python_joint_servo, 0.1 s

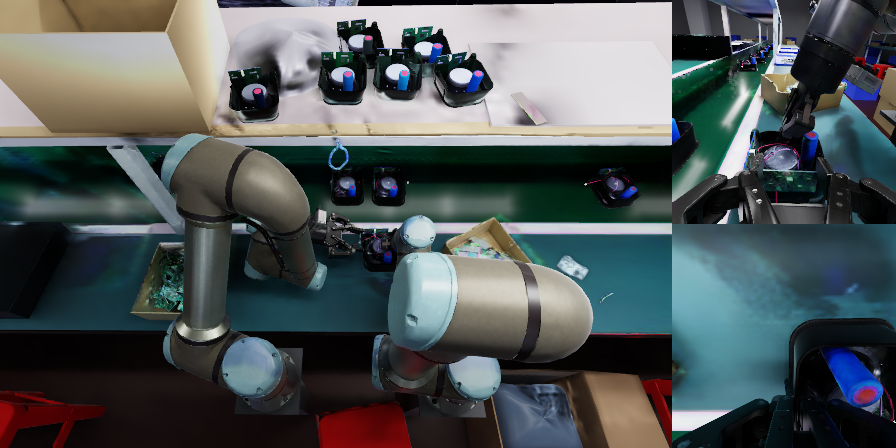R joints 84 -90 153 -174 -88 -5, 375 -129 37, 35 0 -94, 0 100 0, 4. L joints 70 -54 141 -218 -150 -134, 367 -8 92, 0 -92 -39, -100 0 1, 56. Camera -126 37 1038, 50 2 -86, 2 -100 -2
right.servo_j([1.459, -1.567, 2.675, -3.041, -1.544, -0.093])
right.gripper.move(0.004)
left.servo_j([1.215, -0.946, 2.469, -3.800, -2.612, -2.334])
left.gripper.move(0.056)

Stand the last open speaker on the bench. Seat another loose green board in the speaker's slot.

right.servo_j([1.462, -1.559, 2.679, -3.049, -1.546, -0.090])
right.gripper.move(0.000)
left.servo_j([1.209, -0.937, 2.468, -3.812, -2.609, -2.342])
left.gripper.move(0.054)
